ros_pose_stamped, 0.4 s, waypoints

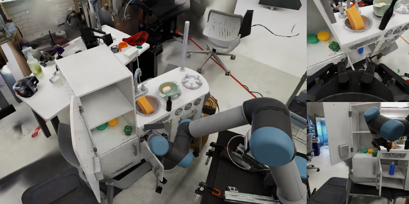R 670 52 285, 38 -57 -73, -84 -54 -1, 56. Camera 371 689 1312, 28 -62 -74, -91 -42 0
pose: {position: {x: 0.6696, y: 0.0520, z: 0.2847}, orientation: {x: 0.814, y: -0.447, z: 0.328, w: 0.172}}
gripper: {position: 0.0561}

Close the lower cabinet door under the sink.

pose: {position: {x: 0.7201, y: 0.1178, z: 0.1595}, orientation: {x: 0.773, y: -0.573, z: 0.218, w: 0.163}}
